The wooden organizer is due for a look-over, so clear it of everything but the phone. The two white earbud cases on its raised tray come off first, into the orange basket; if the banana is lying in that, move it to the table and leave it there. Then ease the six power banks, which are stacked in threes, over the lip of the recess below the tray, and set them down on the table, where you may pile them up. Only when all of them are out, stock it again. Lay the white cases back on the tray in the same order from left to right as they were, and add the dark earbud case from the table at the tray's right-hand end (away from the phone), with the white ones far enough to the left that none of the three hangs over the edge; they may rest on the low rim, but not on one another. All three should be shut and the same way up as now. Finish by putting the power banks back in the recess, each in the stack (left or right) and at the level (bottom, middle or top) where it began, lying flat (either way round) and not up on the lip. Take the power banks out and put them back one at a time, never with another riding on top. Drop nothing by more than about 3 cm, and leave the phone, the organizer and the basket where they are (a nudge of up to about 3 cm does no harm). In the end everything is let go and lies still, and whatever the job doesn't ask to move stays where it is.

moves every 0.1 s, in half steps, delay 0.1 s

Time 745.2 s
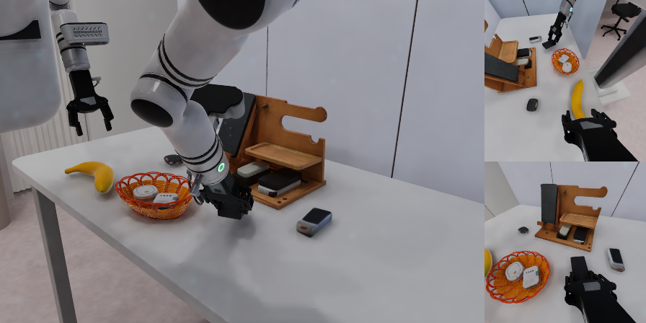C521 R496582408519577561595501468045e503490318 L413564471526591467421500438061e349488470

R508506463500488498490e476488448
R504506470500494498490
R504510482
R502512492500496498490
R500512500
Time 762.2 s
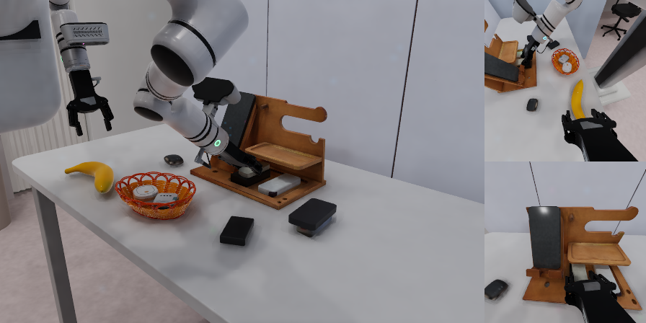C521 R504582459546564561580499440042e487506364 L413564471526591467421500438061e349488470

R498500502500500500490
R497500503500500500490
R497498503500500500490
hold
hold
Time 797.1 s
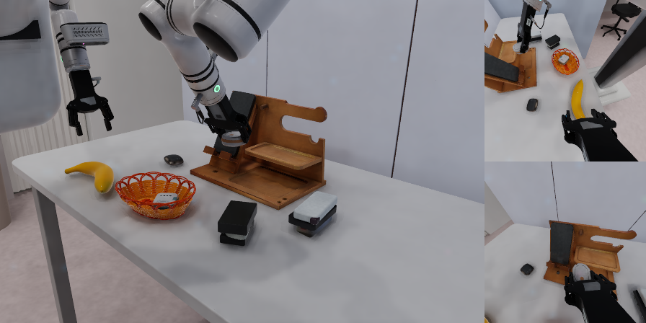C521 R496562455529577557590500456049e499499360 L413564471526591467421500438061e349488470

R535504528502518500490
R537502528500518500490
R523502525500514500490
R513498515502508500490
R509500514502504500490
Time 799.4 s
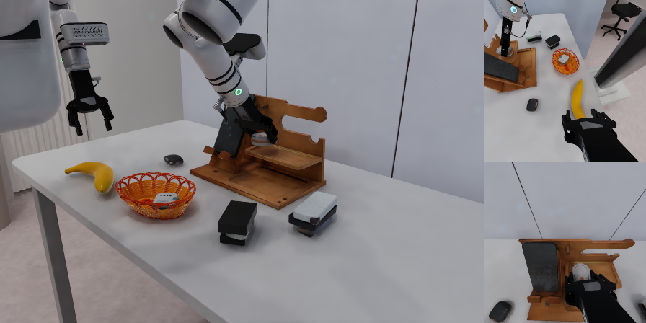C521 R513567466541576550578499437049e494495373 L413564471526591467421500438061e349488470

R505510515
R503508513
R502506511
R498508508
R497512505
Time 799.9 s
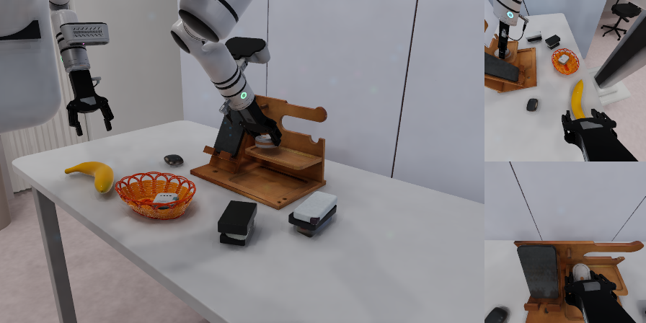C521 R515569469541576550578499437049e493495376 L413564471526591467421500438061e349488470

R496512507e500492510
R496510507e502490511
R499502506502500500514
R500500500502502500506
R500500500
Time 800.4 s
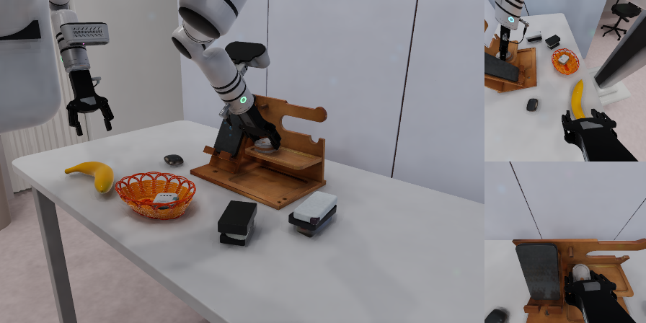C521 R514571470541576550578500437054e492494377 L413564471526591467421500438061e349488470

hold
hold
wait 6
R497496495
R494488491
R493478486
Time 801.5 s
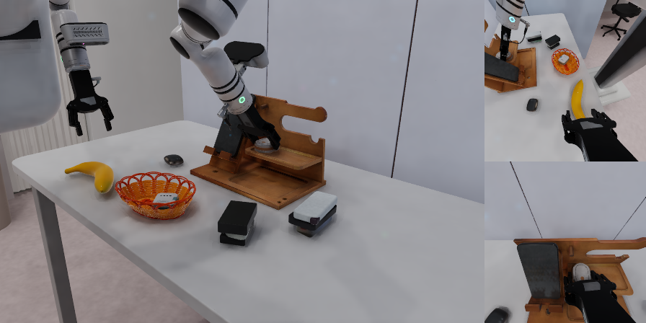C521 R513570469540576550578501437055e493494376 L413564471526591467421500438061e349488470

R494472480
R482464468498498500500
R474458458498496500500
R468478448500488500500
R463502443500482498500
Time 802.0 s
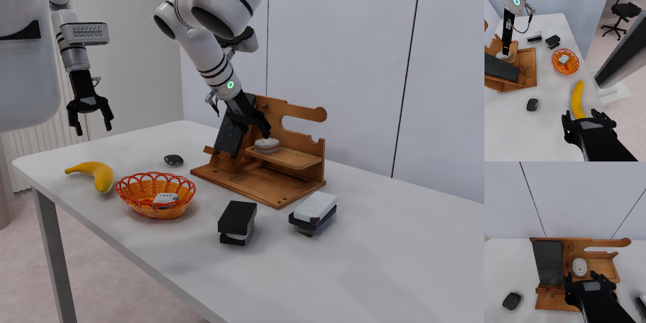C521 R505562462537576553581501442055e497494370 L413564471526591467421500438061e349488470

R464512439498482500500
R479506463500488500500
R479508463500488498500
R463510453500480498500
R455514443498478502500
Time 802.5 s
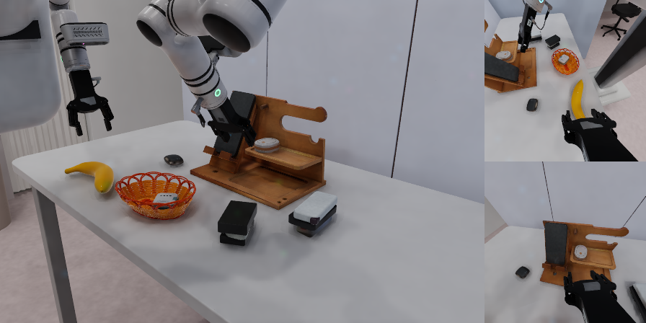C521 R496564451530576557589500454055e501496359 L413564471526591467421500438061e349488470

R480506461500486500500
R477508462500486500500e504508454
R463510453500480498500e501508445
R453516443498478500500
R473508462500486500500
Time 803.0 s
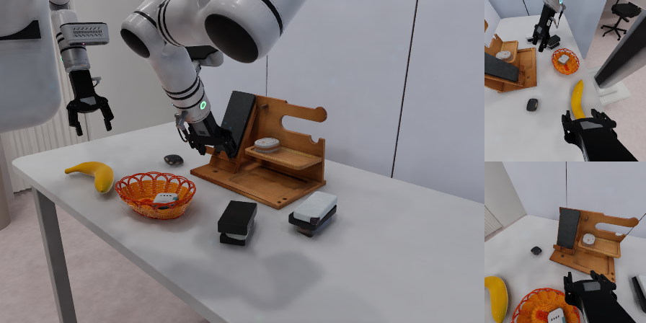C521 R485567439519577561595500470055e503497346 L413564471526591467421500438061e349488470

R475506462500486500500
R463510451500480500500
R457514444500478500500
R475508462500486500500
R471508461498486500500
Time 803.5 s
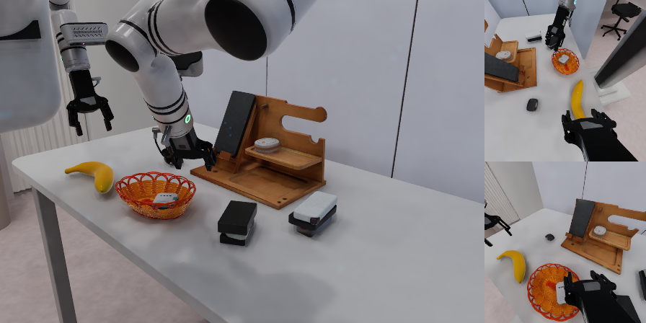C521 R476569428508576564599501486055e504496335 L413564471526591467421500438061e349488470

R466508456500482498500e487502448
R464512456500484500500e482504443
R473510462500490502500
R481506475498492502500
R488504481498492500500
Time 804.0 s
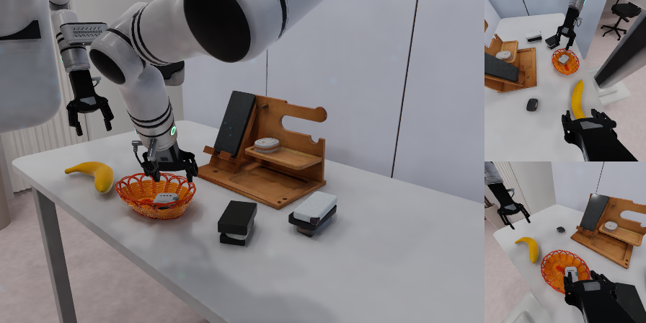C521 R468571419500577564600500499055e501496325 L413564471526591467421500438061e349488470

R486504481500492500500e486502470
R486504481500494500500e481506465
R487504483500498502500
R488502489500496502500
R490502490
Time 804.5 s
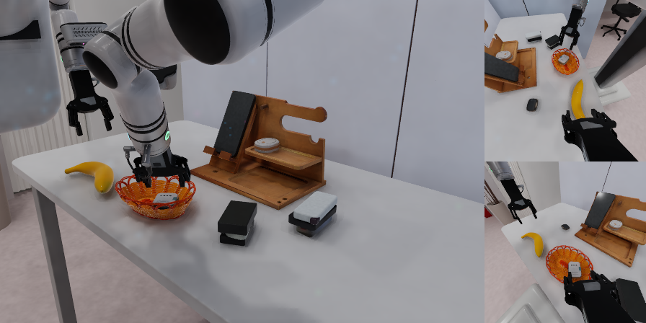C521 R464572415497577564600500505055e499496320 L413564471526591467421500438061e349488470

R492502488500496500500e488502481
R490502488500494500500e487502477
R492504488
R497502493
hold
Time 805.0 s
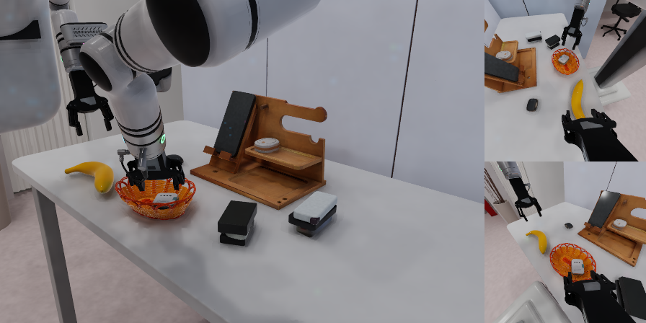C521 R462572413494577564600500508055e497496317 L413564471526591467421500438061e349488470

hold
hold
R502512502504506499500
R498524508508512500500
R494530511512518503500
R493528515514518503500
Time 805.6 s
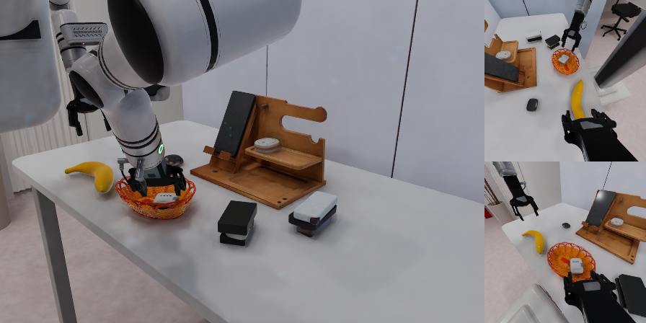C521 R463576414499574567600499503055e491499314 L413564471526591467421500438061e349488470

R492528519508512502500
R493524525e465524511
R497518526
R497512516
R499508514
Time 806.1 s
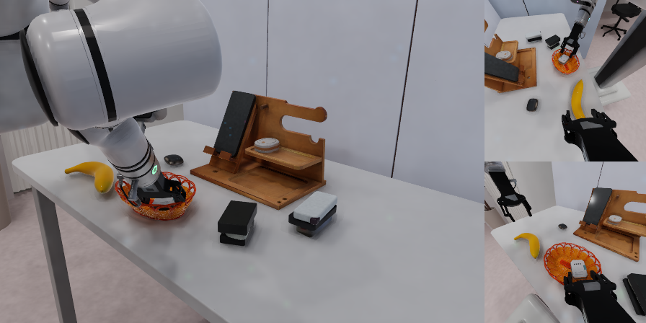C521 R462582419503571571600499496055e479506312 L413564471526591467421500438061e349488470

R499512512
R498514510
R498512510
R500508510
R500504508
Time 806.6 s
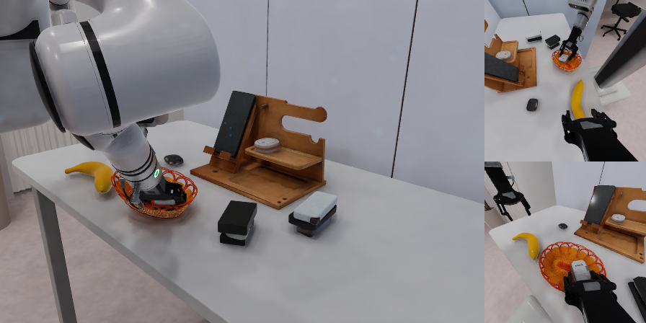C521 R462585421503571571600500496055e479508315 L413564471526591467421500438061e349488470

R501506506
R500506508
R499502506500500502474
R499500504500500502474
R500500502500500500484e491502496
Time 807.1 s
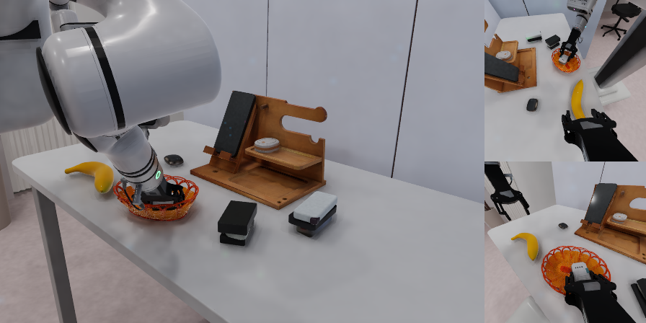C521 R462586422503571570600500496044e479508316 L413564471526591467421500438061e349488470

R502500500500500500485e489502494
R498500500502502502485
R498500502500500502485
hold
hold
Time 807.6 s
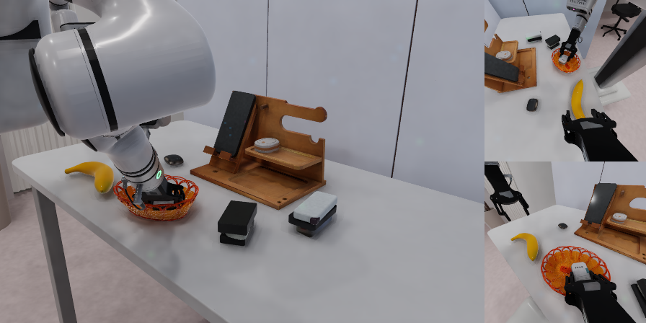C521 R462586422502571570600501496044e478509316 L413564471526591467421500438061e349488470

hold
hold
hold
hold
R500470500
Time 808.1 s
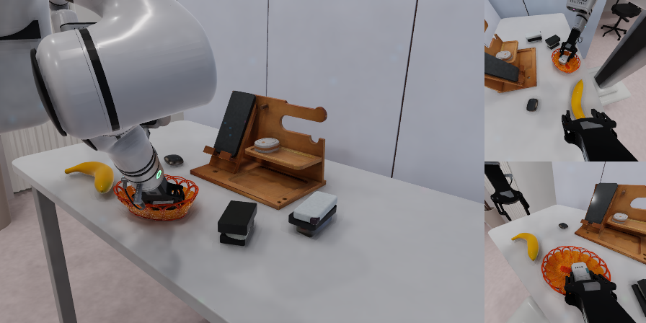C521 R462586422502571570600500496044e479508316 L413564471526591467421500438061e349488470

R500440500
R521424498502504500490
R544426493500510498490
R563448501498516498490
R565470510498520500490
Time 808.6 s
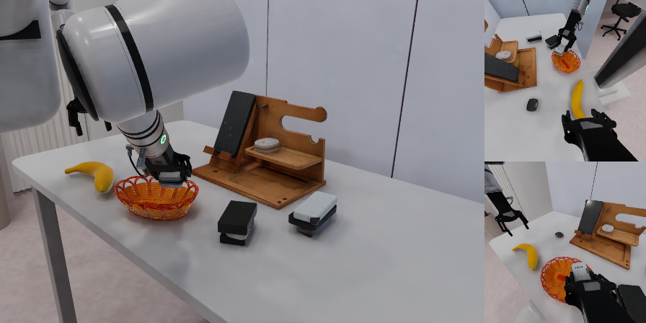C521 R468570422506571571600501490044e484505315 L413564471526591467421500438061e349488470

R565478512500520500490
R559482523500520500490
R561486529500520500490
R558486535502520500490
R558488537500522500490
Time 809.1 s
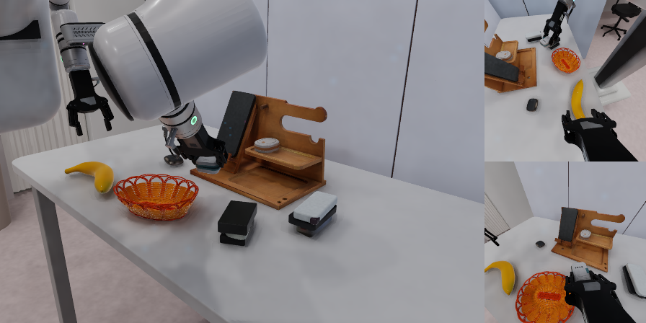C521 R486565427520571568596500471044e487506320 L413564471526591467421500438061e349488470

R555490538500522500490
R552488542502522500490
R554490542502522502490
R554490544502520502490
R552492544500520500490
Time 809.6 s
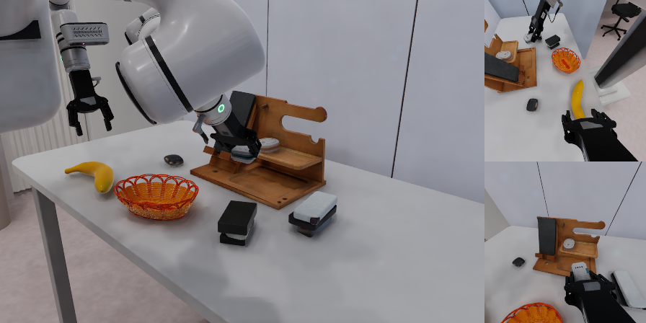C521 R504563437535571561587500450044e487509334 L413564471526591467421500438061e349488470

R546496545500520500490e493510564
R537498547502518500490
R528500541502514500490
R521498535500510500490
R515498524500506500490
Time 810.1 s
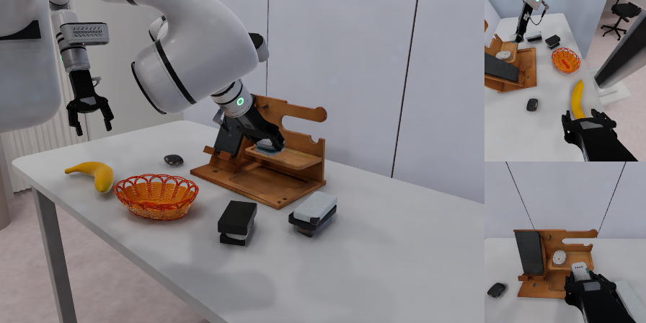C521 R515563445544571555578500437044e487510346 L413564471526591467421500438061e349488470

R508500522502504500490e515488528
R506504522502506500490e517486526
R508500520
R507500516500502498490
R505502513
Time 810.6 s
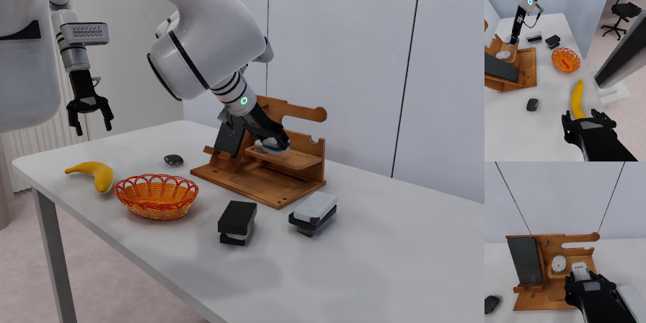C521 R518564449546571553575500434044e489508353 L413564471526591467421500438061e349488470

R503500515500502500490
R503500515e514486521
R501502516500502500490e516484522
R506498509
R503496505
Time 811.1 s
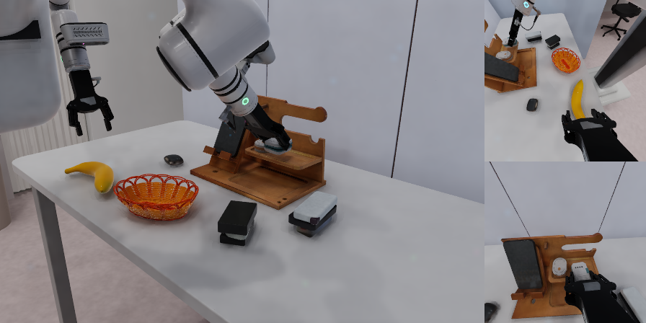C521 R519565453548571551573500432044e490506357 L413564471526591467421500438061e349488470

hold
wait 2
R510508512
R516516520
R512512519
R504510519
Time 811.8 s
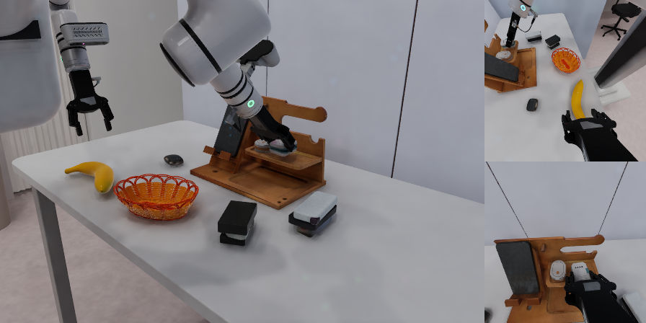C521 R522567454548571551573499432044e491505359 L413564471526591467421500438061e349488470

R506510518
R505508515e511486517
R503504513e514484513
R508504510
R505508507
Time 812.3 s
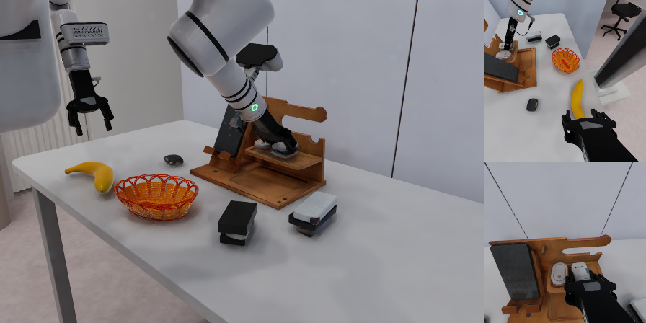C521 R523569458548571551573500432044e492503362 L413564471526591467421500438061e349488470

R499510506
R494506507
R495504505
R492504507e506490509
R493504505502500500514e509490508
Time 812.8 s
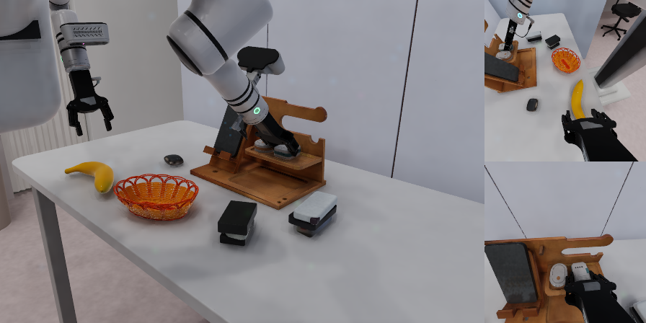C521 R523571459548571551573500432044e492503363 L413564471526591467421500438061e349488470

R499500504500500500505
hold
hold
hold
hold
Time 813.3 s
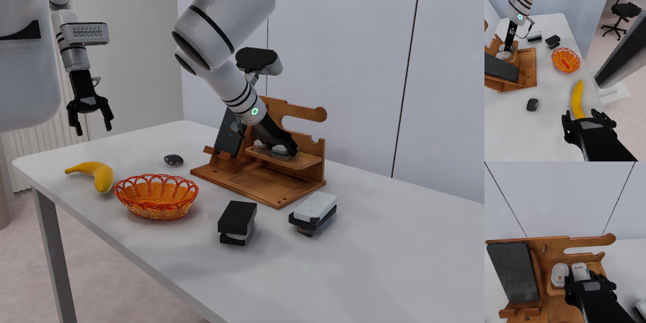C521 R523571459548571551573500432049e493502364 L413564471526591467421500438061e348489469

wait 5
L509502504500488498500
L521506509501478496500
L529510510499470496500
L530510511499464496500
L532510513499462494500
L530512513499464494500
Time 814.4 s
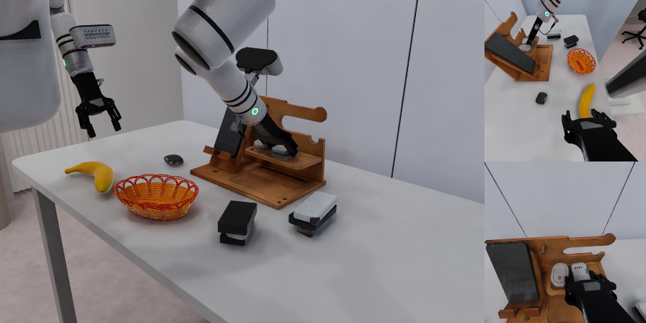C521 R523571459548571551573500432049e493502364 L419566474536590474439502421061e346492466

L530512511499464494500
L532510511499462494500
L530510511499462496500
L530510511499464496500
L530510511499464494500
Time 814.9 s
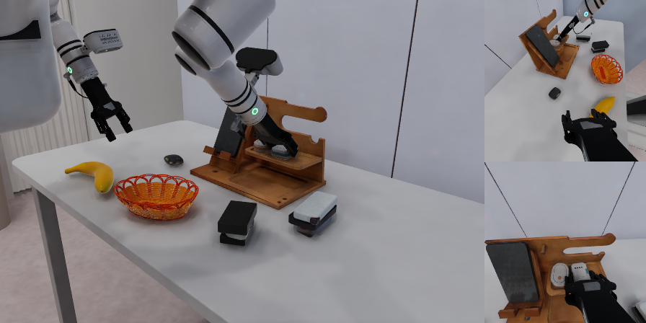C521 R523571459548571551573500432049e493502364 L428569478547587490474503404061e344499458

L531510509499464494500
L531512509499464494500
L531510509499464494500
L531510509499464494500
L533510509499464494500e531538451
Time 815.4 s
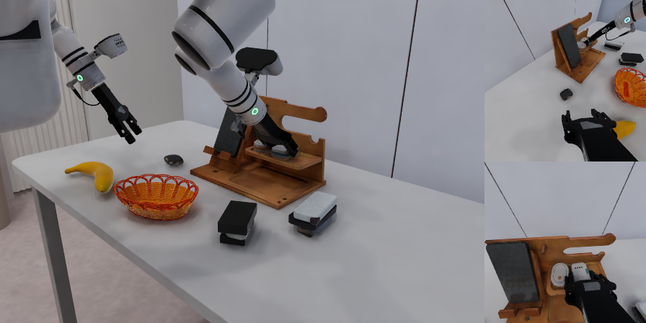C521 R523571459548571551573500432049e493502364 L435571482552585505505503400061e346505450

L533510507499464494500e538538449
L534510505497466495500
L522506501499480496500
L520504502501484496500
L517506506498480498500
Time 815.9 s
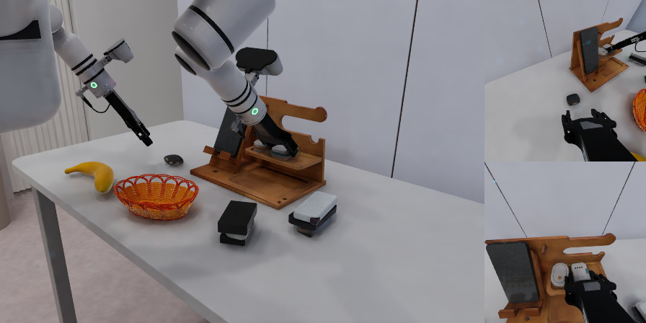C521 R523571459548571551573500432049e493502364 L442573485552583521534502406061e354512440

L518504502498484498500e513504495
L516504501498486498500e505500503
L509502506502492498500
L509502506502492498500
L512502503498488498500e505498507
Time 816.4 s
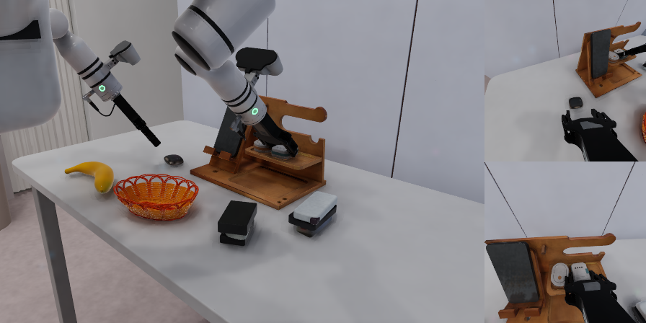C521 R523571459548571551573500432049e493502364 L445574486551582526544501410061e356513439

L512504503498488498500e503496513
L507500508502494500500
L503500505
hold
hold
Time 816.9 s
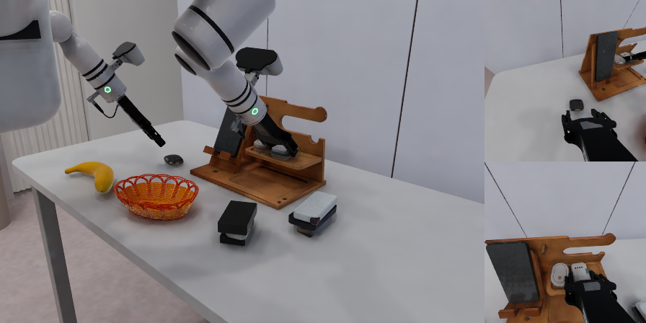C521 R523571459548571551573500432049e493502364 L447574486550582529550500414061e358513440

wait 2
L513522507
L526540514
L521526509
L521518507e504490528
L520524510e503488533
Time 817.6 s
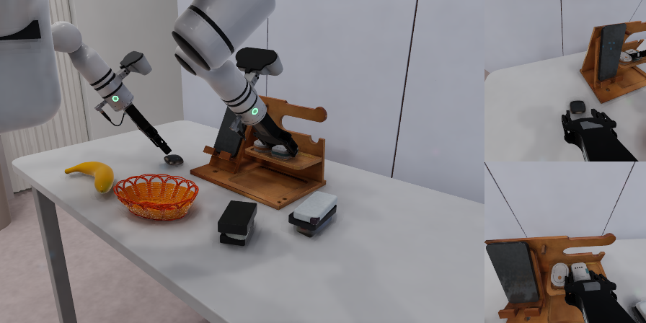C521 R523571459548571551573500432049e493502364 L451581487549582528551499414061e361513441

L515524515
L514518511
L513516505
L514512503e504492519
L512510503e502490521
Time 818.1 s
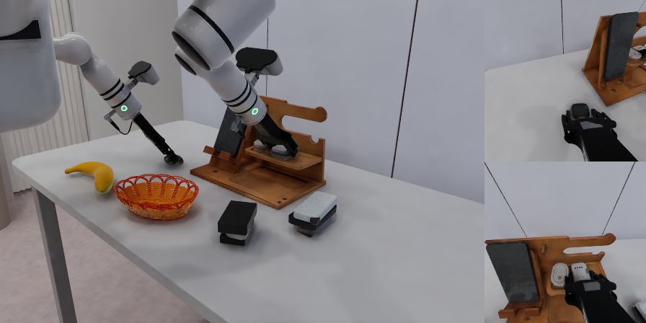C521 R523571459548571551573500432049e493502364 L453586490549582529551500414061e363512445

L507506508
L505508507
L505506503
L506506499
L508506500e501492516
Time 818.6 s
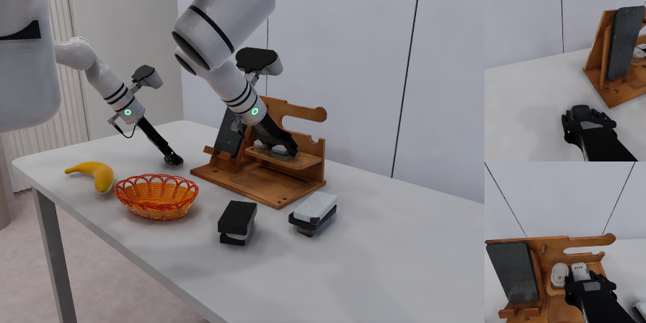C521 R523571459548571551573500432049e493502364 L455588491549582529551500414061e364511448

L504504501500502500475e499492516
L501498506502502500475
L499498504502500500485
L500498502500500500486
L502498500500500498486
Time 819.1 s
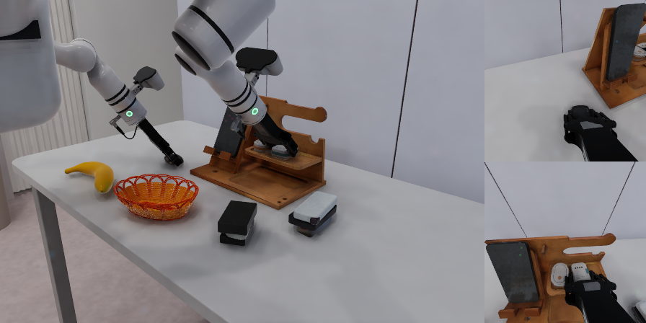C521 R523571459548571551573500432049e493502364 L455589491549582529550500414052e365510450

L502498502500500498486
L500500500
hold
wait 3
L499478494500504500490
L501458486500506500490
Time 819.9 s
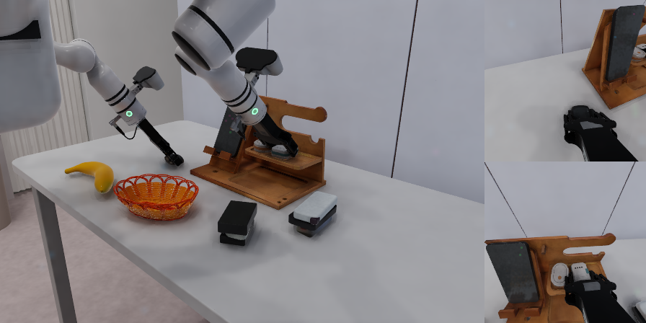C521 R523571459548571551573500432049e493502364 L456587490550582528549499413052e364510450

L498470461500516500490
L495494438500524502490
L492504449500518502490
L496502450500520502490
L499502436500526502490
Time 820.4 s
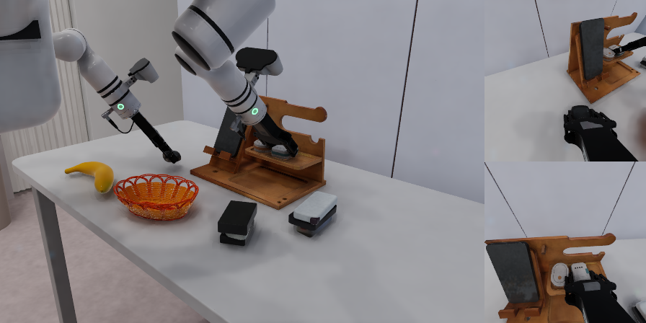C521 R523571459548571551573500432049e493502364 L456583480554582520535500407052e359509450

L499500449500520500490
L497500458500516500490
L497502458500516500490
L501504459498516500490
L498504469500512500490
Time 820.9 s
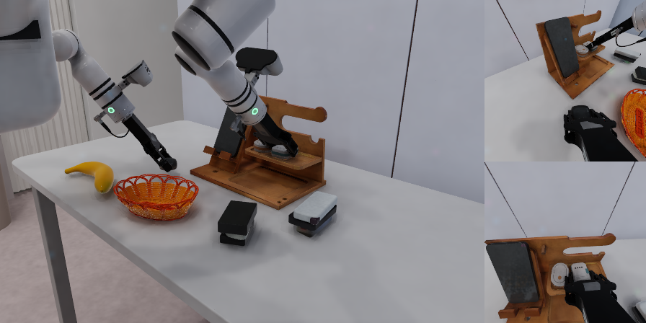C521 R523571459548571551573500432049e493502364 L456583466557582510518500402052e356508451

L499502484500506500490e499502494
L500508492
L500516492498502502490
L498516491
L502512492
